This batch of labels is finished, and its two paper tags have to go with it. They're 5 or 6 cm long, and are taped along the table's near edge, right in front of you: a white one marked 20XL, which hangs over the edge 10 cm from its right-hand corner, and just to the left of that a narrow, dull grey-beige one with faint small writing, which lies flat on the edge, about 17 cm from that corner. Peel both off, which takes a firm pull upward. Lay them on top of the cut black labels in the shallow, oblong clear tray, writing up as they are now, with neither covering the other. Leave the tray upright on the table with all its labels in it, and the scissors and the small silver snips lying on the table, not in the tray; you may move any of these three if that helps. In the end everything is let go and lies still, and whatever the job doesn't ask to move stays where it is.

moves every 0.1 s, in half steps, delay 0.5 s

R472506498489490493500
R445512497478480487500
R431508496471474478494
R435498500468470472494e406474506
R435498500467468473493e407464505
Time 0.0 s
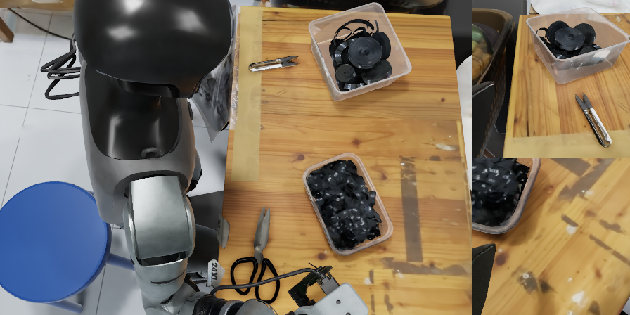C574 R547689252565561545558498419082e478676245 L500669382596525485485499401082e441679351

R437498503468468472500
R438500507471468472495
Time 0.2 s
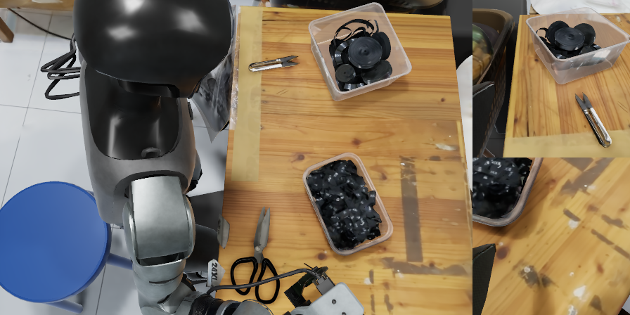C574 R543691251565562544560495420082e474676246 L500669382596525485485499401082e441679351

R433506499470470473500
R431506496468470475495
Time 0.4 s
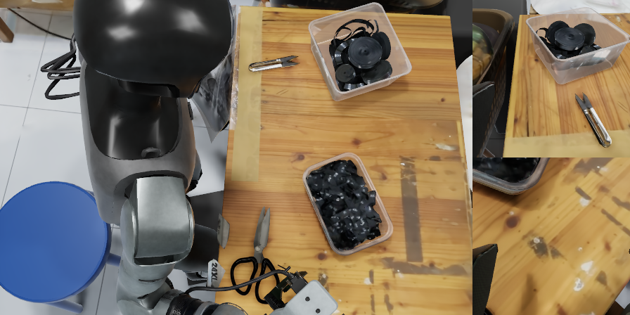C574 R536693250564563543565485425078e466675247 L500669382596525485485499401082e441679351

R429508497468470475500e454466520
R426512497468472475495e460470521
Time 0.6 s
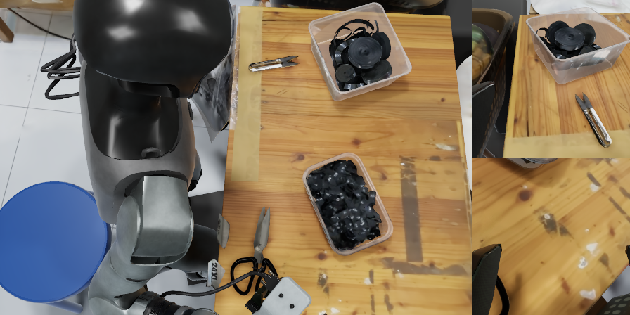C574 R530694250564564542570474434074e457672248 L500669382596525485485499401082e441679351

R426514499470472473500
R426516502471474472500
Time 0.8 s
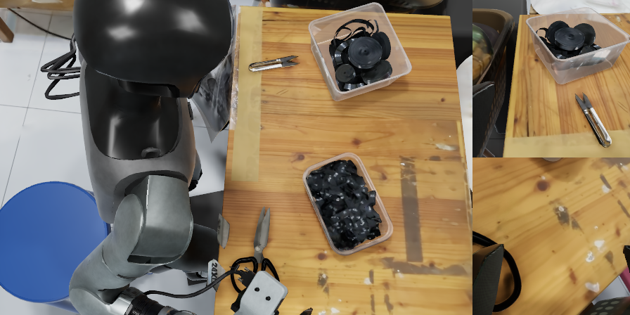C574 R524695250565563543573463443071e451670251 L500669382596525485485499401082e441679351

R423520502471474472500
R421522506474478469495
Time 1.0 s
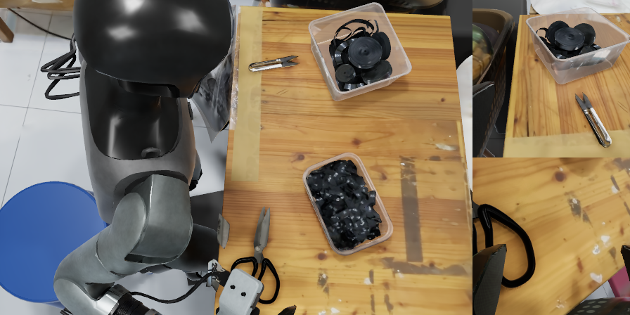C574 R517696250566562543575453454068e447667253 L500669382596525485485499401082e441679351

R424524509476478468495
R429528518482482466500
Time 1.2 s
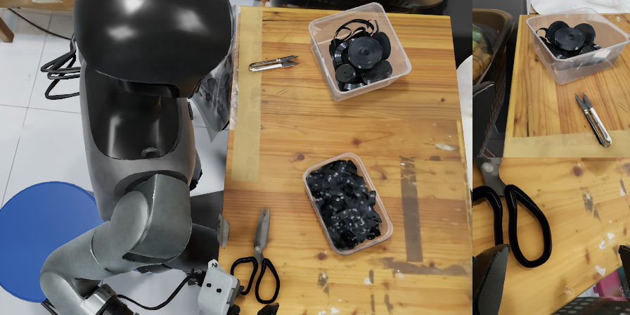C574 R511698250566561543575443465065e444665255 L500669382596525485485499401082e441679351

R424540525487480472500
R446528517493488480500
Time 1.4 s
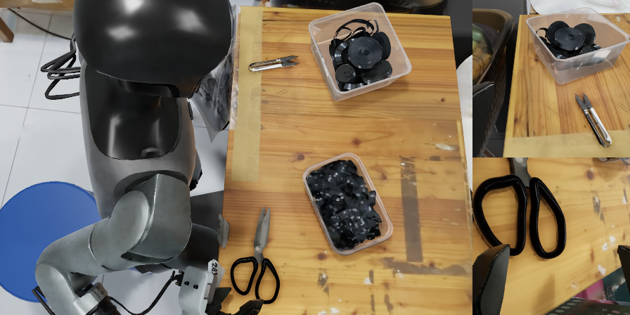C574 R505699250568559543572434476064e442664257 L500669382596525485485499401082e441679351

R449528517493488477500e478464492
R460524521497490474500
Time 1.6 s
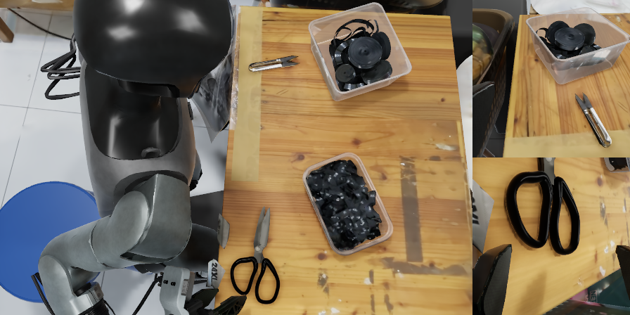C574 R500701251572554543564425486061e442665258 L500669382596525485485499401082e441679351

R468524524499492474500
R477518517501496486500
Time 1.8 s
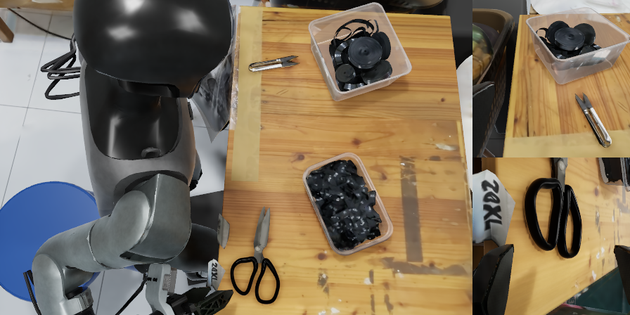C574 R496703253576548544557418493060e441663258 L500669382596525485485499401082e441679351

R479514512501498489500
R479512510501500489500
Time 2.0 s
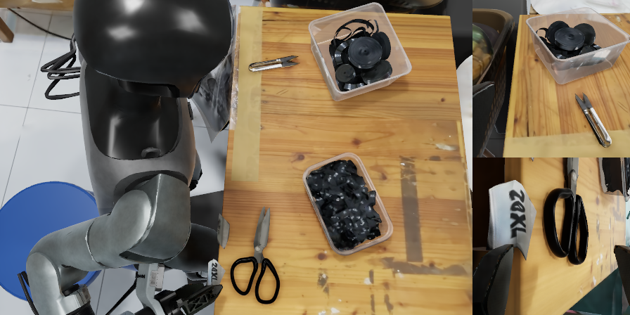C574 R492705254577543546551414496060e439661258 L500669382596525485485499401082e441679351

R478514508499500490500
R478512508501500492500
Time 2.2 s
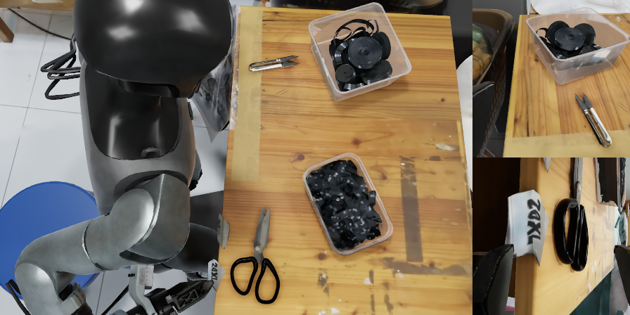C574 R489707256579537549543410499060e438658256 L500669382596525485485499401082e441679351

R480512507501498492500
R480512507500498494500
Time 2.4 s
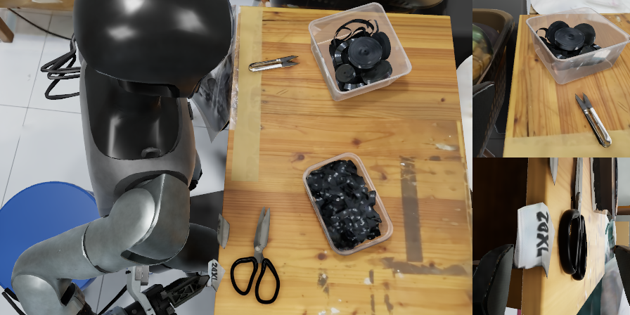C574 R488708258580532551538407499060e438657254 L500669382596525485485499401082e441679351

R478512508500498494500
R481508505
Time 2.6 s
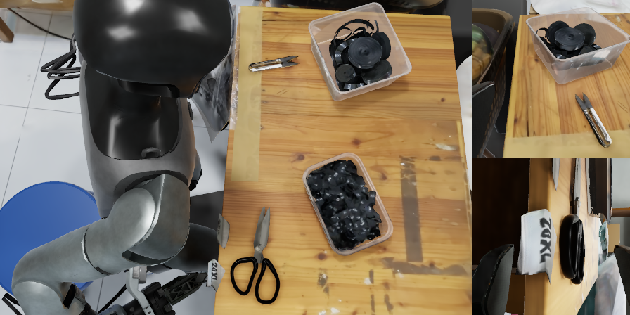C574 R487709259581528551533406499060e439657253 L500669382596525485485499401082e441679351

R484506500
R487502498
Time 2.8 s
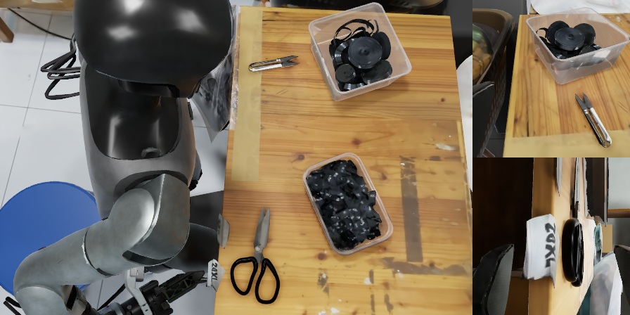C574 R487710260582525552529404499060e439657252 L500669382596525485485499401082e441679351

R489502499
R489502499
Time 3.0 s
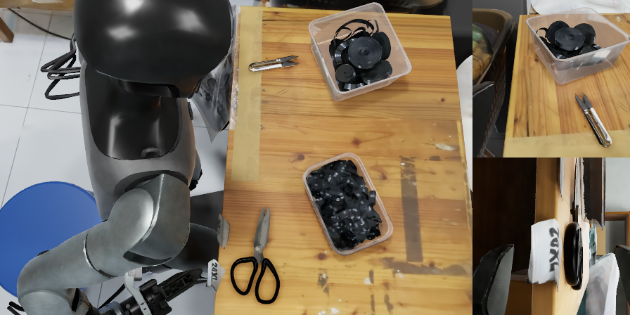C574 R486711260582522553526404499060e440658251 L500669382596525485485499401082e441679351

R489502499
R490502498
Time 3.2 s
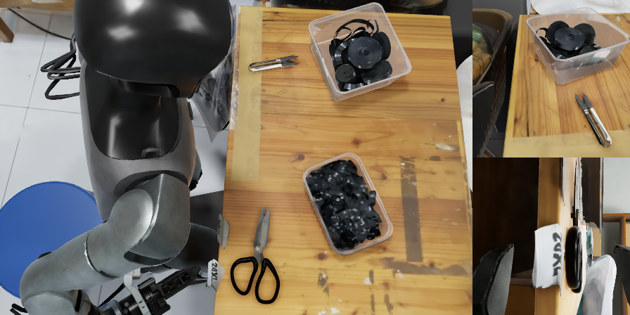C574 R485711261582520553524403499060e441659251 L500669382596525485485499401082e441679351

R493500498
R496500498
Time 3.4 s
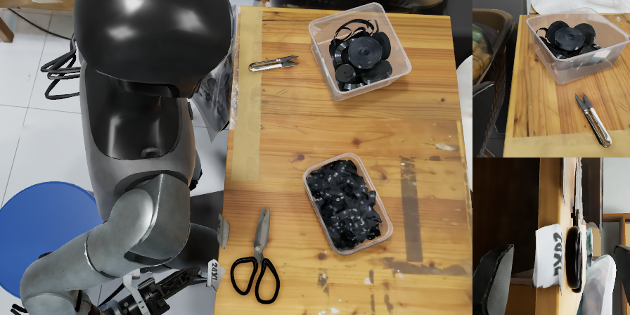C574 R485711261582520553524403499060e441659251 L500669382596525485485499401082e441679351

hold
hold
hold
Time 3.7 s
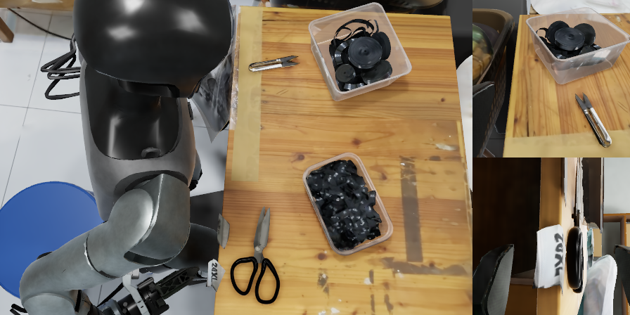C574 R485711261582521553525403499060e441659251 L500669382596525485485499401082e441679351

R523504499
R546508498
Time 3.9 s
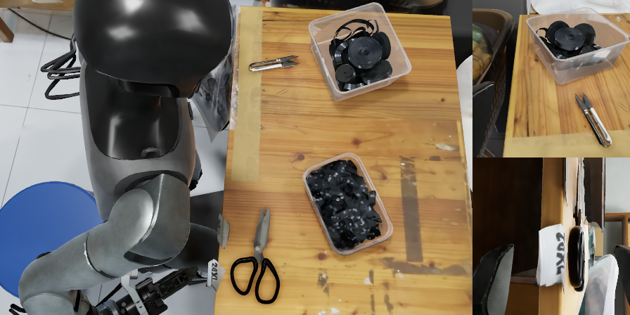C574 R484712261582521553526403499060e441658251 L500669382596525485485499401082e441679351

R566510497
R568508497
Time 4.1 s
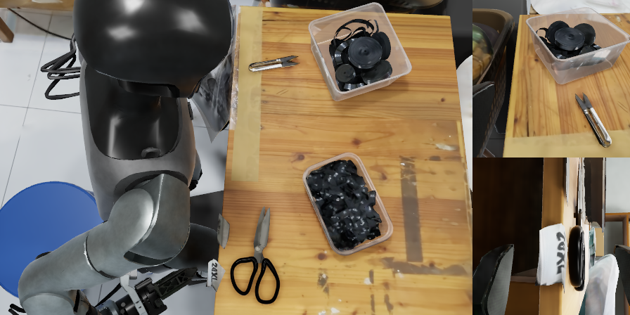C574 R484712261582521553526403499060e441658251 L500669382596525485485499401082e441679351

R540502498499502498482e515500474
R509496498500502497482e505486475
R490492501500502497475
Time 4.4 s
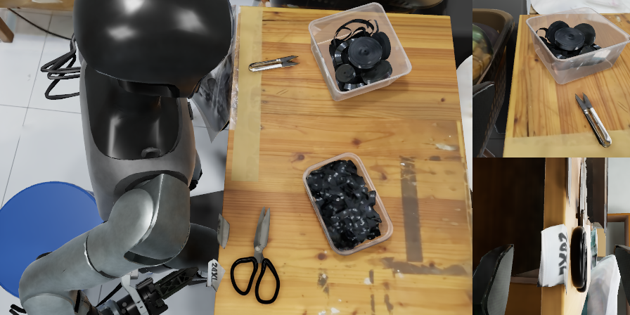C574 R485712261582522553527404499060e441659251 L500669382596525485485499401082e441679351

R485492504503504497483
R488492502500502497477
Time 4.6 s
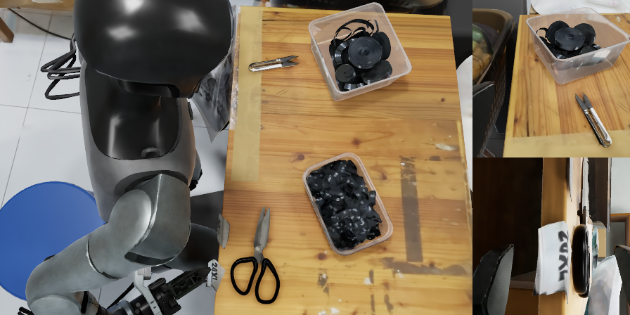C574 R491713261582522553527404499060e443660250 L500669382596525485485499401082e441679351

R491494502500502497484
R510500502500500497490e508496485
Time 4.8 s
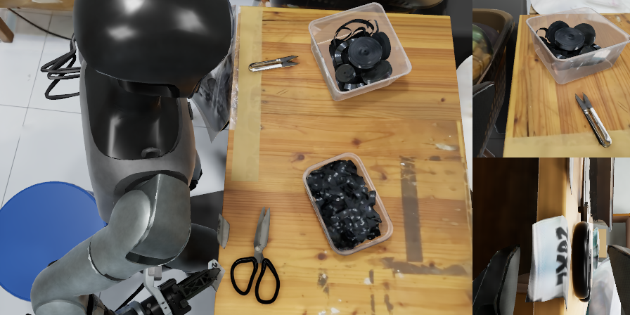C574 R493714261581523554527404500048e444661248 L500669382596525485485499401082e441679351

R527506501e517502480
R528506500
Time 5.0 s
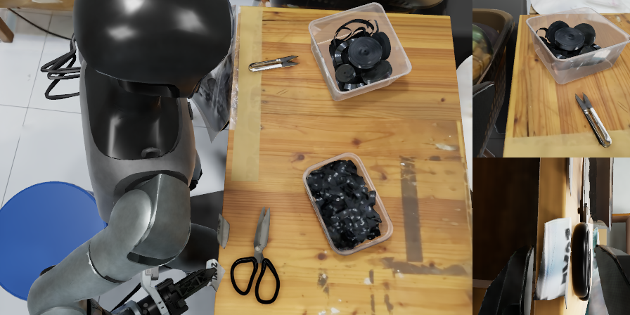C574 R492713261582523553527404499032e444659247 L500669382596525485485499401082e441679351

R516504500
R507500499500502500489
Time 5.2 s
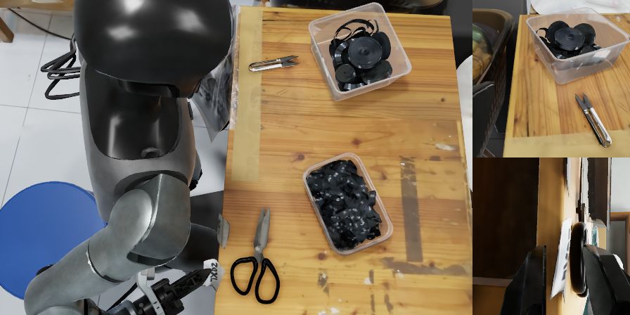C574 R491713261582522553527404499017e443658247 L500669382596525485485499401082e441679351

R506500500500502500489
R506502500
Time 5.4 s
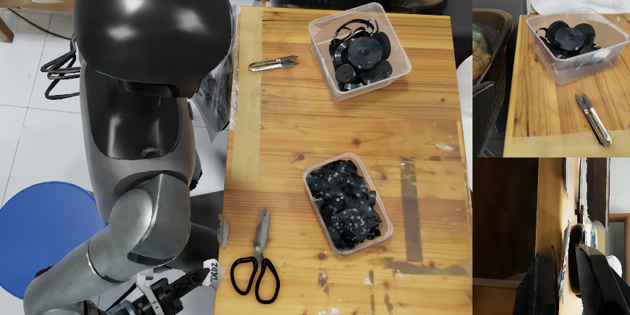C574 R491713261582522554526403500011e443658246 L500669382596525485485499401082e441679351

R506502500
R506502500
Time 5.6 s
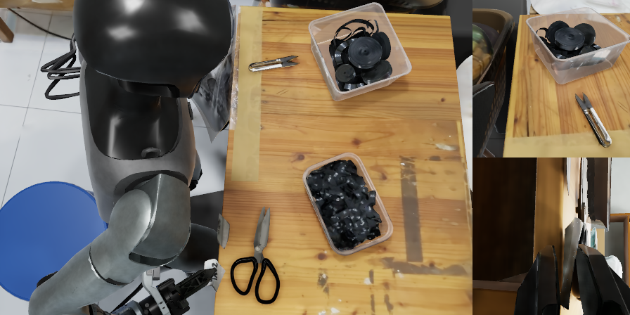C574 R493713261582522553526403499011e445658245 L500669382596525485485499401082e441679351

R506490500
R506478500
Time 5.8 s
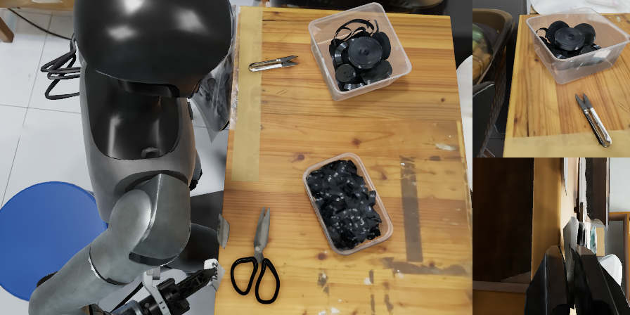C574 R493713261582521553526403498004e445658245 L500669382596525485485499401082e441679351

R510454499501500507497
R514432498504500515497
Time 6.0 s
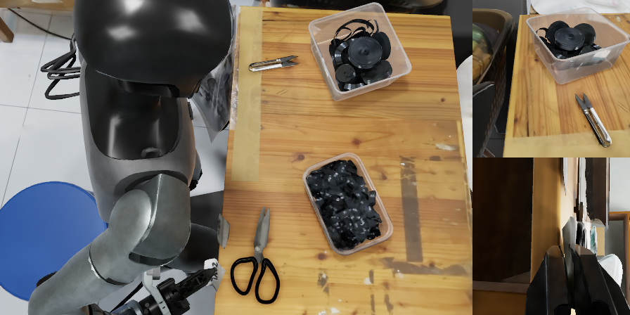C574 R493713261582521553526404498003e445658245 L500669382596525485485499401082e441679351

R536434499505500522497
R558442504507500520497
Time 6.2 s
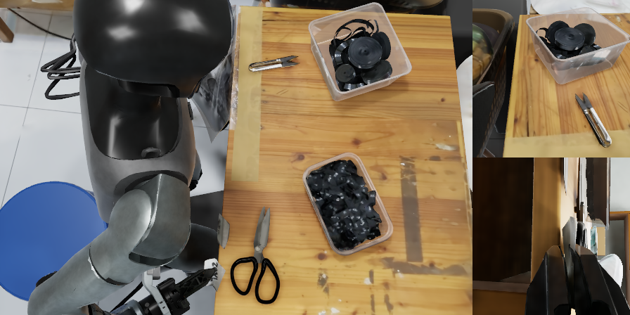C574 R493713261582522553527404498003e444658245 L500669382596525485485499401082e441679351

R547462503506500510497
R525476502505502503497e507486486
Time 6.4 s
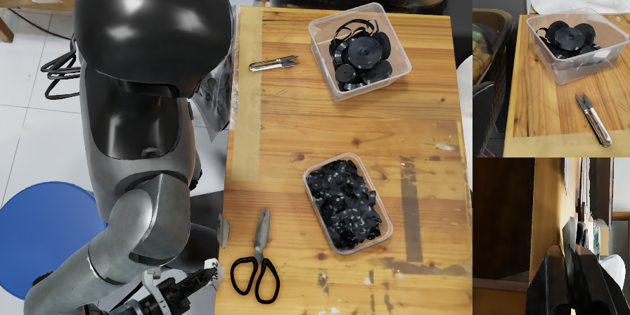C574 R493712261582524552529404500003e443656244 L500669382596525485485499401082e441679351

R508490501e504492492
R504494502
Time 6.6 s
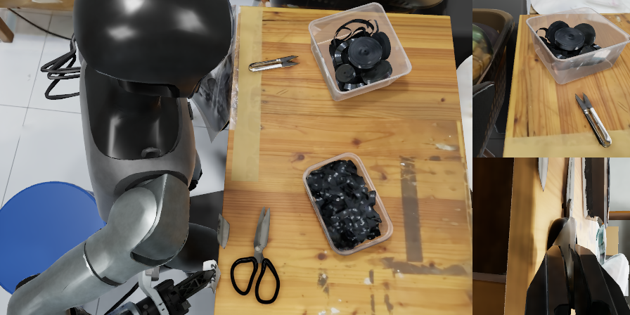C574 R494707260580531552536407500003e441650243 L500669382596525485485499401082e441679351

R503494503
R503494503
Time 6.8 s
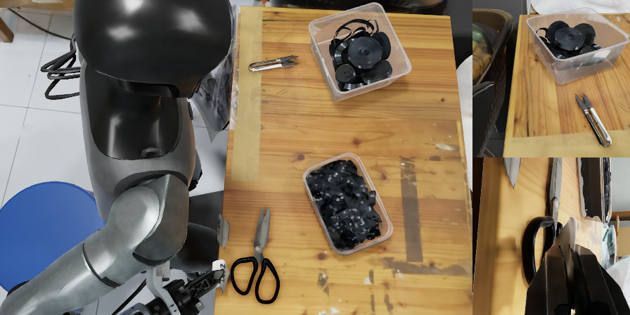C574 R498703260577535553542409500003e441646241 L500669382596525485485499401082e441679351

R503494500
R503496500
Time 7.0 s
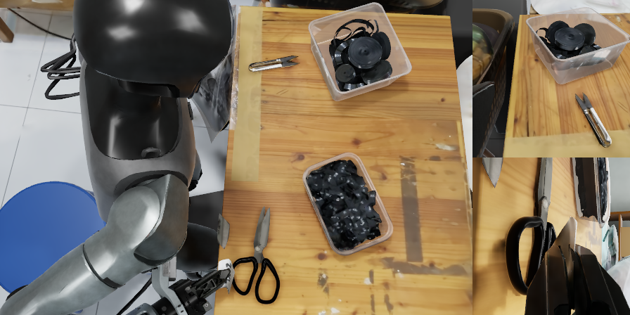C574 R500701260577536553543410499003e442645240 L500669382596525485485499401082e441679351

hold
hold
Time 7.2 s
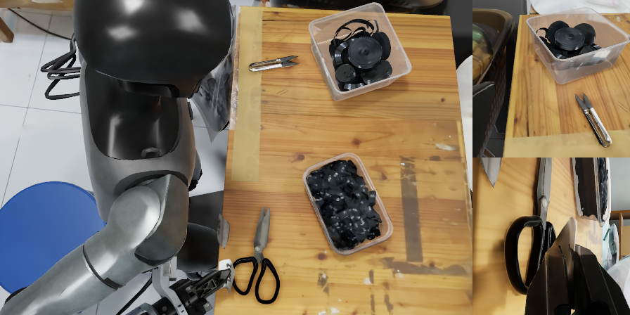C574 R500701260577536553543410498003e442645240 L500669382596525485485499401082e441679351

hold
hold
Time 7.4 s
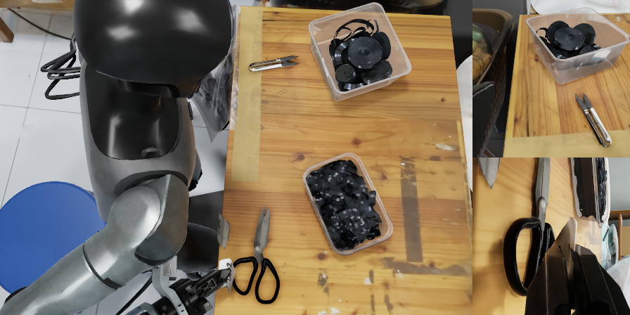C574 R500701260577535553543410498003e442645240 L500669382596525485485499401082e441679351

R523492518492496499497
R545482535483490499497
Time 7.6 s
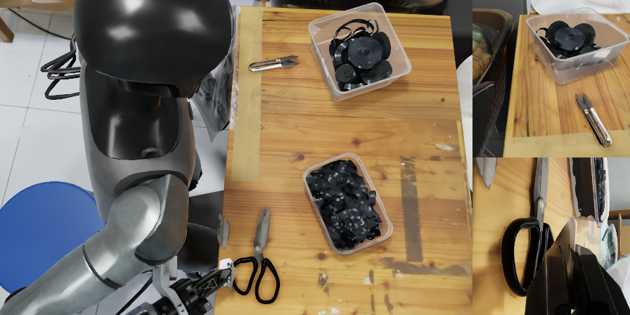C574 R500701260577535553543410498003e442645240 L500669382596525485485499401082e441679351

R557476543479488500497
R561476545479488500497
R564476548479488500497
R563474547479490500497
R563476547482490500497
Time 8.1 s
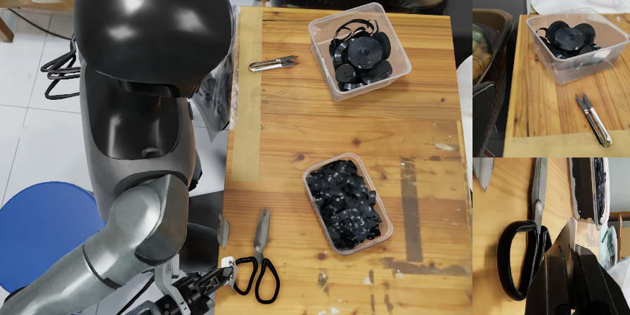C574 R502700262576537553543410501003e442644240 L500669382596525485485499401082e441679351

R564478548483490501497
R561480551484490503497
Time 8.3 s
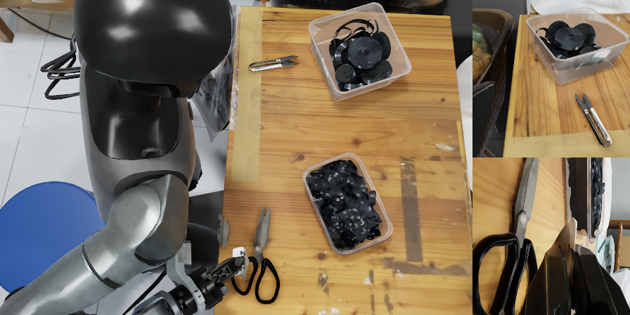C574 R507698266574541554543410509003e442645240 L500669382596525485485499401082e441679351

R558484550487492503497
R559486552488492505497
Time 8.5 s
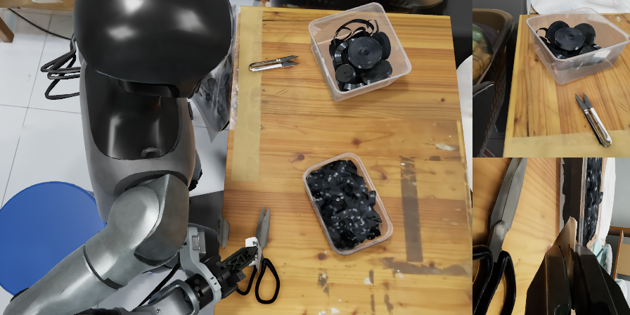C574 R512696270572544553543411516003e443647240 L500669382596525485485499401082e441679351

R557490549488494505497
R557494549491494505497
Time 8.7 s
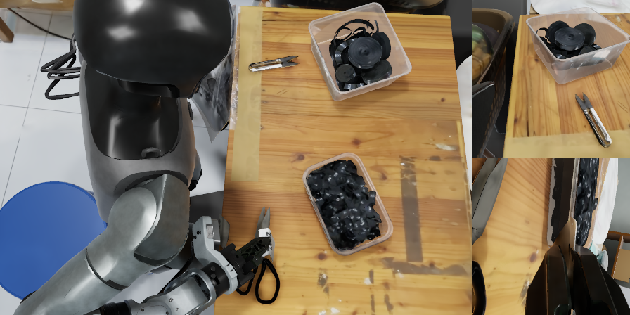C574 R518695273571547553542412523003e445650239 L500669382596525485485499401082e441679351

R557498549492496506497
R559500545492496506497
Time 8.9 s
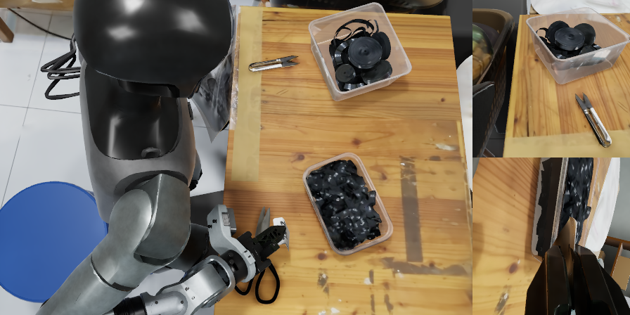C574 R524693278569550552541414528003e450656238 L500669382596525485485499401082e441679351

R557504543494498508497
R555508540492498506497
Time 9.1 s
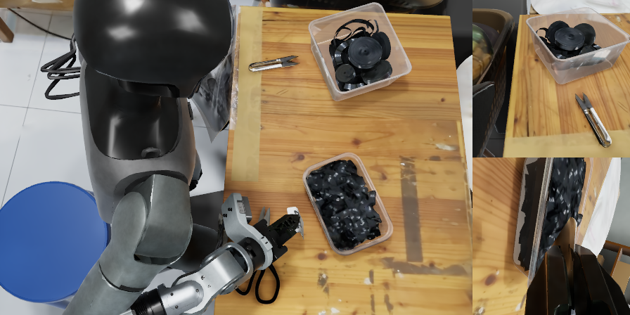C574 R530692282567552552541415532003e456662237 L500669382596525485485499401082e441679351

R549506537494498505497
R538506526494498502497
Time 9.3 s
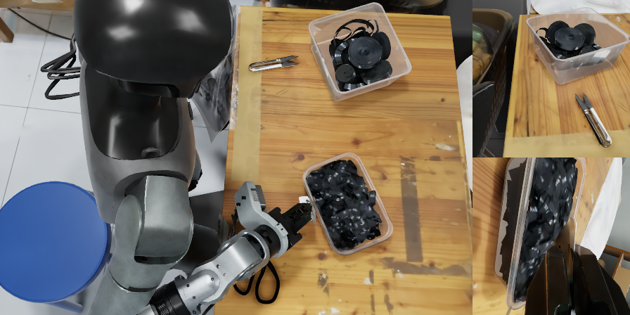C574 R535691287566554552542416535003e464667238 L500669382596525485485499401082e441679351

R530510520
R525512518
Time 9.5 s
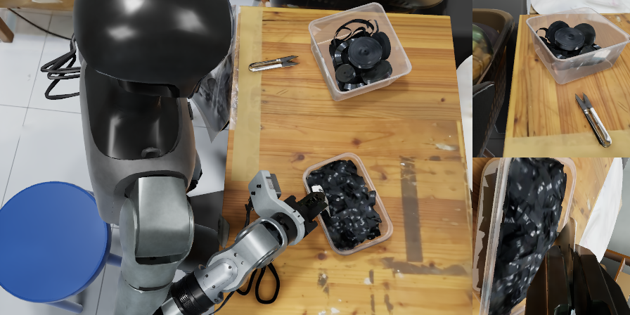C574 R540690291564556553543417536003e472672240 L500669382596525485485499401082e441679351

R524510516497500497497
R523504515
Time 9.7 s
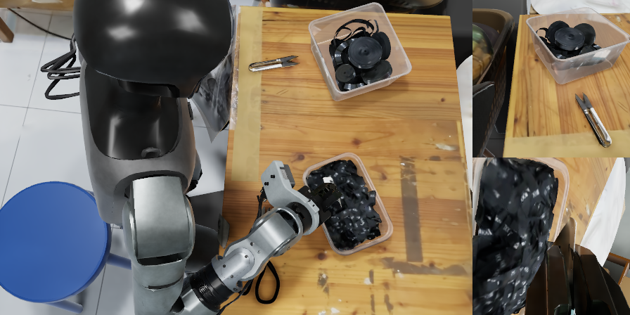C574 R545691295562559552545419538003e479675243 L500669382596525485485499401082e441679351

R522500513
R522498513
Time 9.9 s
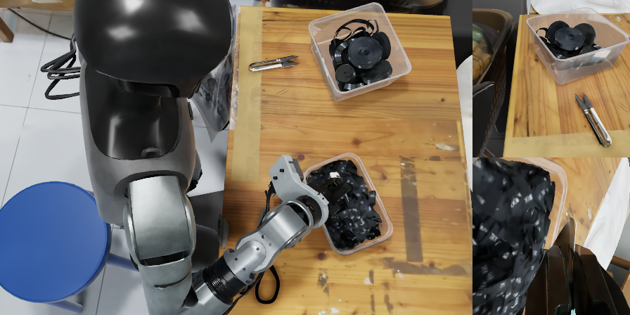C574 R547693297560560552546420539003e482676245 L500669382596525485485499401082e441679351

R520498514499498496497
R520496514499496496497
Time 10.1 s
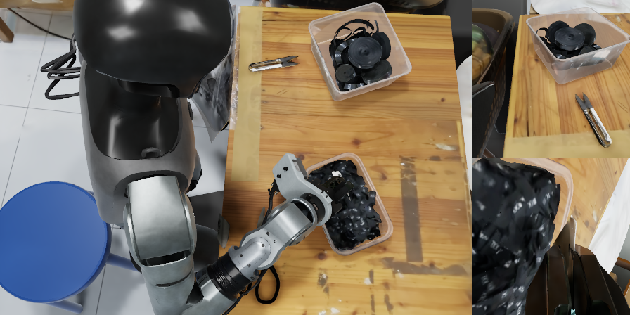C574 R549695298560562551547421539003e484676246 L500669382596525485485499401082e441679351

R517494514499498493497
R513490512499498493497
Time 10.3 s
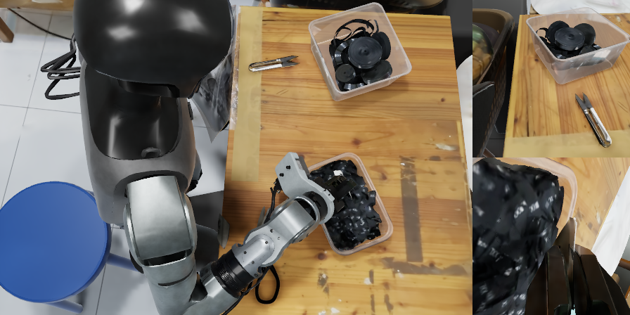C574 R550696298559562551548422540003e485677247 L500669382596525485485499401082e441679351

R512488508499498493497
R512486508499498493497
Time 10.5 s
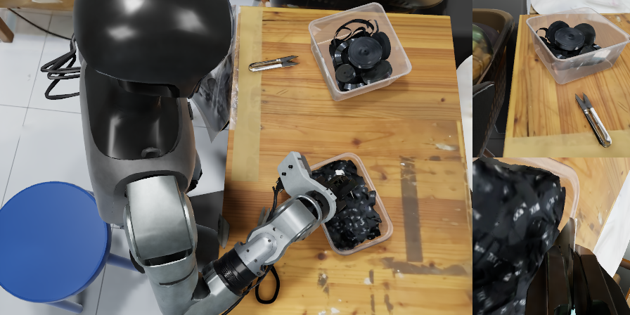C574 R551697299559563551548422540003e486677247 L500669382596525485485499401082e441679351

R512484508499498493497
R512482508501498492497
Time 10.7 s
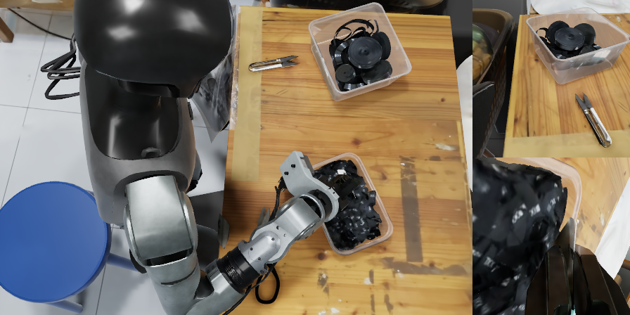C574 R551698299559563551549422540003e487677248 L500669382596525485485499401082e441679351

R511482507501498492497
R508488504
